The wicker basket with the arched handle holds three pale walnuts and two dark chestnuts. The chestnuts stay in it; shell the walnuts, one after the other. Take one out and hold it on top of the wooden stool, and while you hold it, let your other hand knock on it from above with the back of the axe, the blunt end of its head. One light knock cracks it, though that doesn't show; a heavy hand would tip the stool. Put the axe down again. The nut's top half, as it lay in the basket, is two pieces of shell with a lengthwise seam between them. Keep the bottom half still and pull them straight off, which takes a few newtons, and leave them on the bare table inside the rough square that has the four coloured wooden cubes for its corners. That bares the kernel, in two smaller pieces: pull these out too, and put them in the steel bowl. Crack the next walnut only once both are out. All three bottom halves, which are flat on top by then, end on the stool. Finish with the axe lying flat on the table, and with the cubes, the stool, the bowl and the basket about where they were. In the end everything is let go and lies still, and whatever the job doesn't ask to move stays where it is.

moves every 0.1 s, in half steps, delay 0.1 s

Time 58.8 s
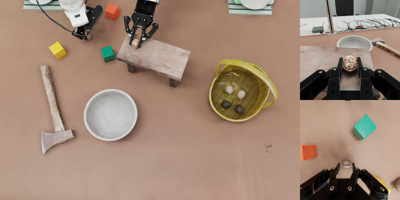C572 R423752415501600502461502408049e376592458 L481709374472528408404500529032e580603445

R567342415498490501500 L504508502
R579346413500490500500 L504508502
R587352414503490497500 L504508502
R589358413506490498500 L504508502
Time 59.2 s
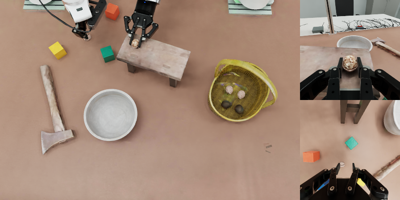C572 R431730402499600497463497407049e371589471 L481709374472528408404500529032e580603445

R589360410507488497500 L504508502
R587364407509488498500 L504508502
R588368403507488499500 L504508502
R602388407508488501500 L504508502
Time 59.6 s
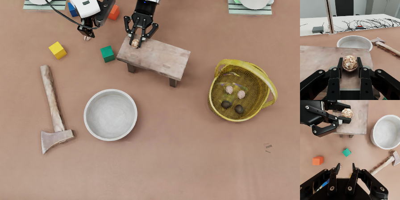C572 R443709390500600496466497406049e371589471 L481709374472528408404500529032e580603445

R616406411510488500500 L504508502
R639434424510490500500 L504508502
R659458438510494500500 L504508502
R659484458511496501500 L504508502
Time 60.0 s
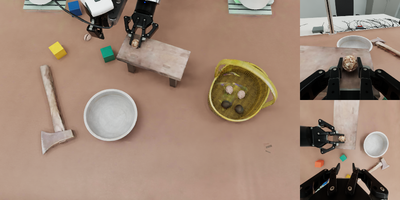C572 R457693378500600495470496405049e375591461 L481709374472528408404500529032e580603445

R652500475511498501500 L504508502
R616516488511498501500 L504508502
R586524498510498500500 L504508502
R552526507507498499500 L504508502
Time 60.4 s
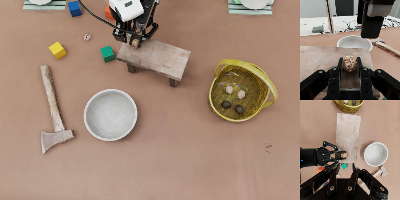C572 R476694374500600497471497404049e383597448 L481709374472528408404500529032e580603445

R530524512507498499500 L504508502
R520514512 L504508502
R518508509 L504508502
R515504506 L504508502
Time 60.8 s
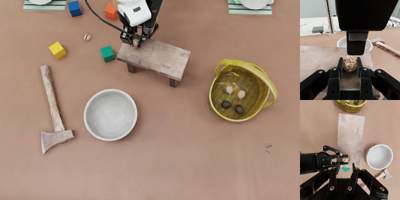C572 R480698376499600499471499404049e386599444 L481709374472528408404500529032e580603445

R514502504 L504508502
R515502503 L504508502
R515502503 L504508502
R515502503 L504508502
R514500501 L504508502
R509498498 L504508502
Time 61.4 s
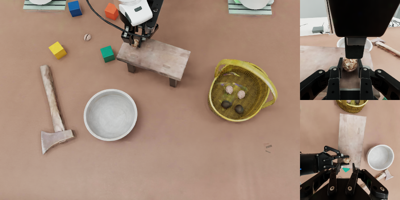C572 R481699377500600500471499404049e386600444 L481709374472528408404500529032e580603445

R506496495 L504508502
R502496493 L504508502
R501498494 L504508502
L504508502
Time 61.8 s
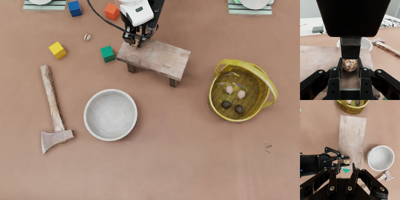C572 R482699376501600500471500404049e386600443 L481709374472528408404500529032e580603445

L505508503
R498500504 L504508502
R498498504 L504508502
R498498504 L504508502
R497498503 L504508502
R497498503 L504508502
R497498503 L504508502
R497498503 L504508502
R497498503 L504508502
R497498503 L504508502
L504508502
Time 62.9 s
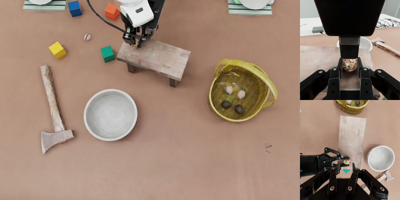C572 R482699376501600500471501404049e387600442 L481709374472528408404500529032e580603445

L504508502
L504508502
R498504501 L504508502
R498510501 L504508502
R498522501 L504508502
R498532501 L504508502
R498536501 L504508502
R500538500 L504508502
R502536499 L504508502
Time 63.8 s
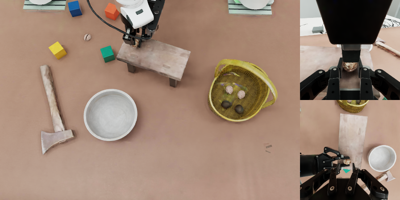C572 R481701377500600502471502404049e387601442 L481709374472528408404500529032e580603445

R502536496 L504508502
R503536495 L504508502
R502534493 L505508503
R502532493494500499500 L504508502
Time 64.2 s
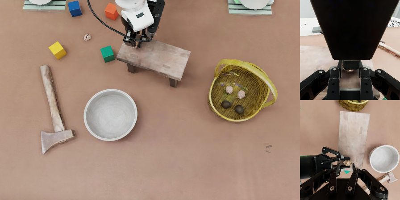C572 R481704377500600503472503404049e387601441 L481709374472528408404500529032e580603445

R499526493494500499500 L505508503
R499522493494500499500 L504508502
R501518492493502498500 L504508502
R501516492493502498500 L504508502
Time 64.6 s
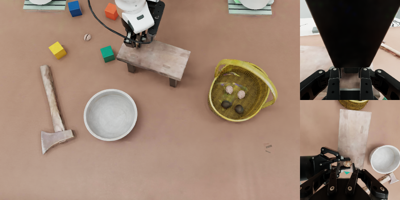C572 R482705377499600503472503404049e388602440 L481709374472528408404500529032e580603445

R501516492493502498500 L504508502
R499516493493502498500 L504508502
R499514496 L504508502
R497510500 L504508502
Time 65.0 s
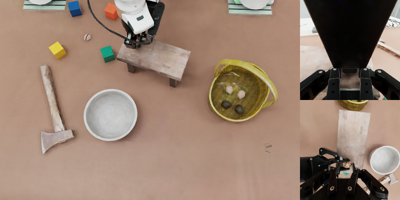C572 R482707376501600502472502404049e388602440 L481709374472528408404500529032e580603445

L504508502
L505508503
R498494501 L504508502
R497492500 L504508502
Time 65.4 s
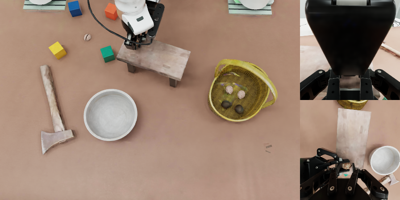C572 R482708376501600501471501404049e388602440 L481709374472528408404500529032e580603445

R497492500 L504508502
R497494500 L504508502
R497496500 L504508502
L504508502
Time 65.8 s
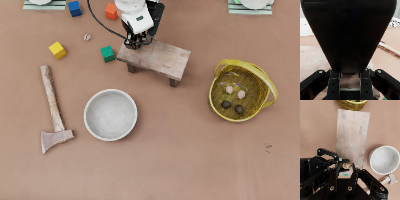C572 R482708376501600500471500404049e388602440 L481709374472528408404500529032e580603445

L504508502
R497502503 L505508503
L504508502
L504508502
L505508503
R498498501501500502460 L504508502
R498498501501500502460 L504508502
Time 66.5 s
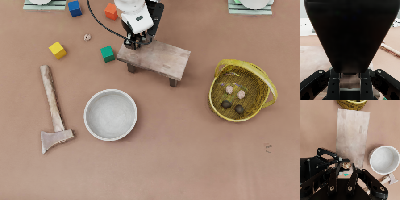C572 R482708376501600500471500404048e388602441 L481709374472528408404500529032e580603445

R498498501501500502460 L504508502
R498498501501500502471 L504508502
R500498503501500502474 L505508503
R500498503501500502474 L505508503
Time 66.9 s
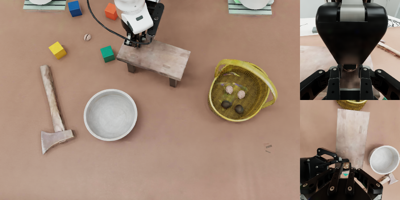C572 R482708376501600500471500404026e388602441 L481709374472528408404500529032e580603445

R500498503501500502474 L505508503
L505508503
L505508503
L505508503
L505508503
L507508502
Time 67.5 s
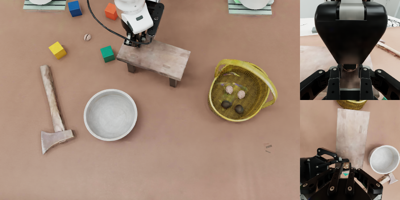C572 R481708376500600500471500404026e388602441 L481709374472528408404500529032e580603445

L507508502
L508508501
L508508501
L508508501
L508508501
L507508499
L507508499
L507508499
L507508499
L507508499
L507508499
L507508499
L507508499
L507508499
L507508499
L507508499
L507508499
L507508499
R503498500 L507508499
R503496500 L507508499
R503488500 L507508499
R502478499 L507508499
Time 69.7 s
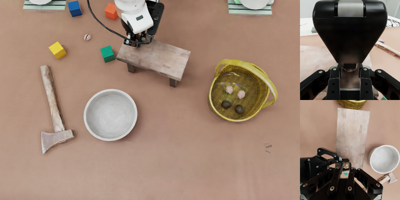C572 R481707376500600500471500404026e388602441 L480709374472528408404500530032e580603445

R500462500 L507508499
R496450501 L507508499
R484442503 L507508499
R473440504 L507508499
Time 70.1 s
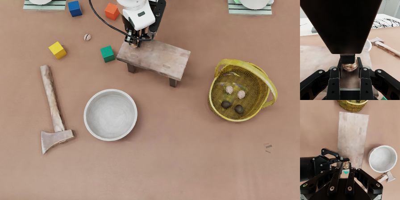C572 R482702376499600500471499404026e388601442 L480709374472528408404500530032e580603445

R469450507 L507508499
R467462506 L507508499
R471480503 L507508499
R476494502 L507508499
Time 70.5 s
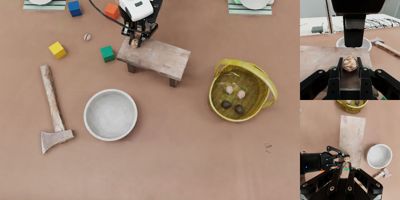C572 R480694377498600499471499404026e386599445 L480709374472528408404500530032e580603445

R478504502 L507508499
R480508501 L507508499
R482508499 L507508499
R489504499 L507508499
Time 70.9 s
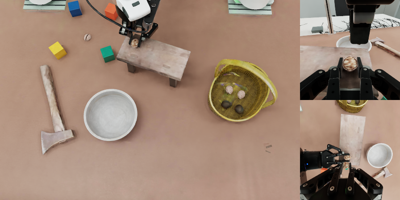C572 R478694377499600501471500404026e385598446 L480709374472528408404500530032e580603445

L507508499
R506498501 L507508499
R507498502 L507508499
R506498501 L507508499
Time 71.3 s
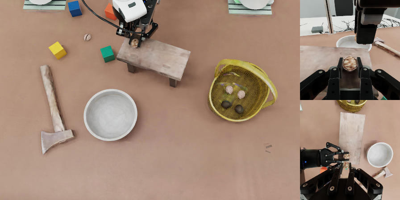C572 R477694378500600501471500404026e384597447 L480709374472528408404500530032e580603445

R503500497 L507508499
R502502496 L507508499
L507508499
L507508499
L507508499
L507508499
L507508499
L507508499
L507508499
L507508499
L507508499
L507508499
L507508499
L507508499
L507508499
L507508499
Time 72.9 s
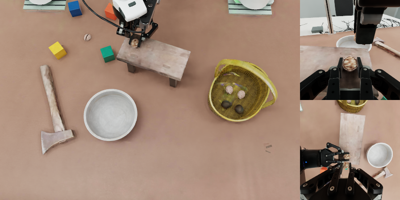C572 R477695378500600500471500404026e384597447 L480709374472528408404500530032e580603445

L507508499
R503498500 L507508499
R503498500 L507508499
R503498500 L506500501
R503496500 L501490502500500500490
R503498500 L501490502
L501490502
L501490502500500500523
L501490502500500500524
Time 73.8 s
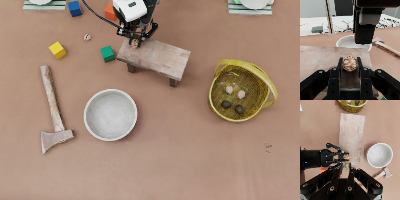C572 R477694377500600500471500404026e384597447 L480709374472528408404500530032e580603445

L501490502500500500524
L504490499500500500515
L507488497
L507488497
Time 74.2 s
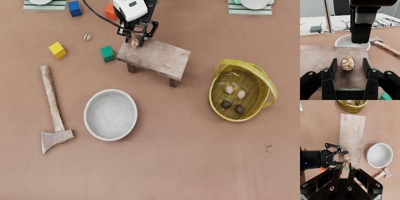C572 R477694378500600500471500404026e384597447 L479709375470529409405499531055e580603445

L507488497
L507488497
L507488497
L507488497
L507488497
L507490499
L507498502
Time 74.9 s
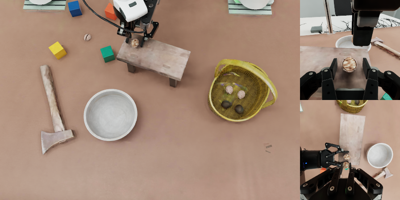C572 R477695377500600500471500404026e384597447 L480709374471529409405499530055e581603445

L508508504500498497500
L506502508
L504494512
L505480525
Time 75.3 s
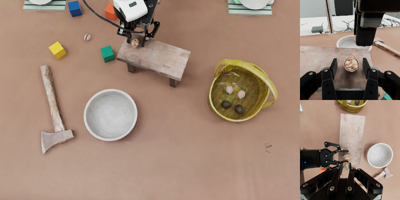C572 R477695377500600500471500404026e384597447 L481709374471529409405499530055e581603446

L507468538499500498500
L523450554500502500500
L539436561502502499500
L565410561507504499500
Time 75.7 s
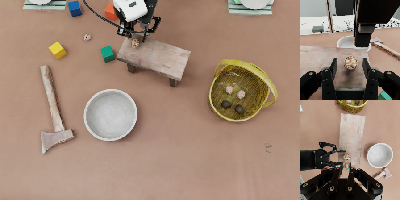C572 R477695377500600500471500404026e384597447 L482705378472530409404498529055e585600449

L583390558512506498500
L604364549514508499500
L622348543517508499500
L631340538518508501500
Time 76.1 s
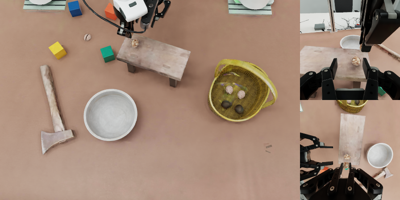C572 R477695378500600500471500404026e384597447 L492692387469537412405496531055e602592461

L635338537517508502500
L635340537517508502500
L632346539517508502500
L628352540517508502500
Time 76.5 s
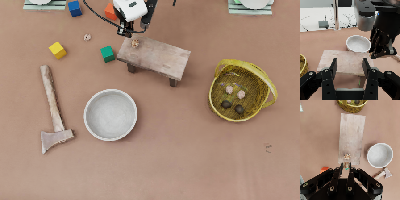C572 R477695378500600500471500404026e384597447 L510669391467546418406492533055e632591480

L623356544518510503500
L620384540516516495500
L620410531513522487500
L623460511506530472500
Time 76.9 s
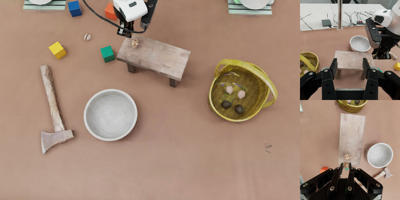C572 R477695378500600500471500404026e384597447 L528647395463553424408488536055e660602490

L620500495501538460500
L619538481497544448500
L617560472495550443500
L613570468493552441500
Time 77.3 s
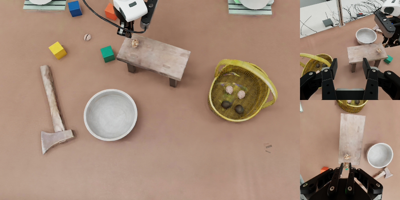C572 R477695378500600500471500404026e384597447 L547645392462560430415506552055e680616488

L612574463493554444500
L607584457495550453500e578610473
L603594450496546460500e566606480
L597612442500540472500
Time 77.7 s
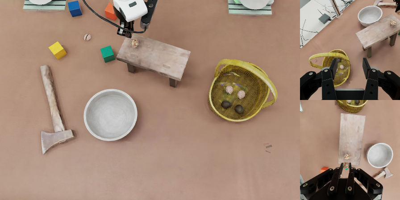C572 R477695378500600500471500404026e384597447 L563657385462569439435527571055e690629485

L592626436504534479500
L593636427507530484500
L594640422507526487500
L594642419508526488500
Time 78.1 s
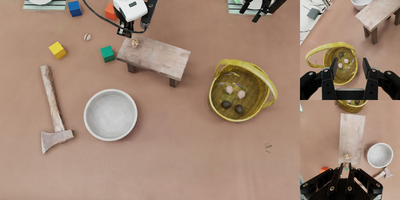C572 R477695378500600500471500404026e384597447 L576677377458575449452529583055e696640483

L594644413510524487500
L599648407510524484500
L605652397510522481500
L605658392511522478500e502466398
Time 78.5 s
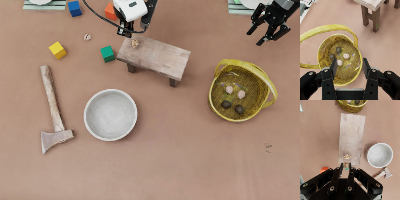C572 R477695378500600500471500404026e384597447 L588697368452578460464524590055e699646481

L601662390511524476500e501468378
L598662389510524474500
L597660391509524472500
L576646400507520474500
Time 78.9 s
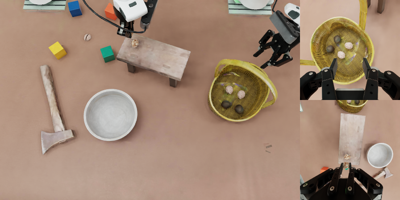C572 R477695378500600500471500404026e384597447 L599720357450582472477519595055e701649470

L557634408505516475500
L528610426504512479500
L506588438501508482500
L501562450497504484500
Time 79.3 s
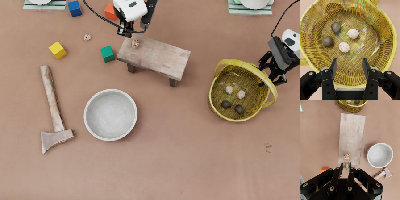C572 R477695378500600500471500404026e384597447 L602738348451585480485515598055e701652454

L506544459496500485500
L518528465496498488500
L529518469496496488500
L536512471496496488500
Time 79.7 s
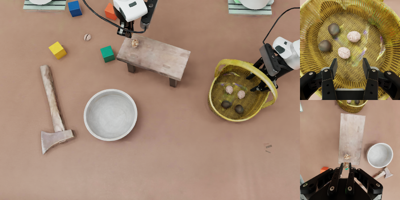C572 R477695378500600500471500404026e384597447 L598744346452586481489515598055e700653446

L536512471497496490500
L534510472497496490500
L534510472497496490500
L528510477497496490500
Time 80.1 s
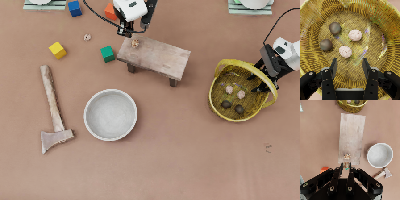C572 R477695378500600500471500404026e384597447 L599744345453586480488516598055e700653445

L520508486499498493500
L509506495501500494500
L503504500
L503504503
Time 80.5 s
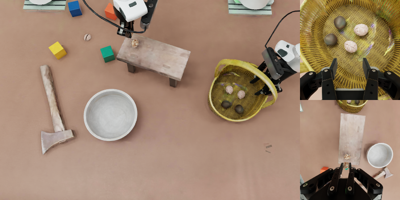C572 R477695378500600500471500404026e384597447 L602745342455587478487518598055e700653445

L503502503
L503500503
L504500502
L504498502
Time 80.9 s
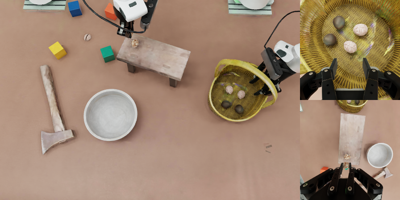C572 R477695377500600500471500404026e384597447 L602745342456587479488518598055e700653444

L504498502
L504498502
hold
hold
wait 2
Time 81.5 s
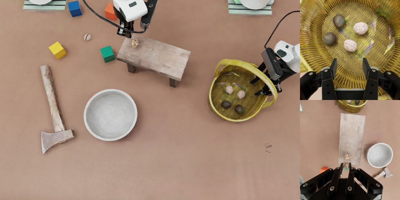C572 R477695377500600500471500404026e384597447 L603745342457588479488518598055e699652444

L497498503
L497498503
L497498503
L497498503
R493498485500502503490 L490502500
R487496472501506504490 L486508499
R470496437503514510490 L474522493
R461500408506520513490 L463536489
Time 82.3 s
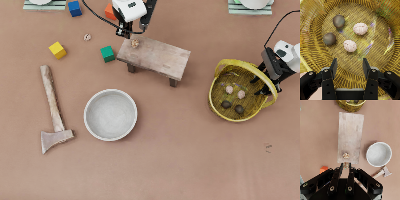C572 R475694376498600500470499405026e384598446 L602745342457588479488517598055e699652444

R449518374508532509490 L455544485
R447538352509540505490 L452548479
R444566345506546495490 L460542476
R442586343504550489490 L466536474
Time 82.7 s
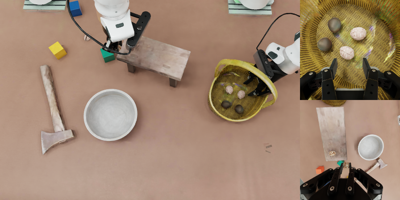C572 R466694359493600502455498411026e385602439 L597750343458589480488517598055e698653438

R444604352500548484490 L475528476
R451614360499548483490 L480524478
R458626375496542485490 L483520483499498506500
R465632384496538488490 L485518484498498507500
